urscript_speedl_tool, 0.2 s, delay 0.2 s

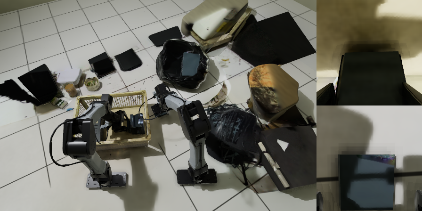R 4 933 575, -14 94 31, 90 -1 44, 89. L -200 907 459, 51 86 5, -10 0 99, 67. Camera 972, -2 84 55, 100 2 0

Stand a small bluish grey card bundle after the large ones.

speedl(in_tool([0.013, 0.000, -0.002, 0.00, 0.04, 0.00]), a=5) # right
rq_move(25) # right
speedl(in_tool([0.002, 0.009, 0.018, -0.06, -0.01, 0.01]), a=5) # left
rq_move(130) # left
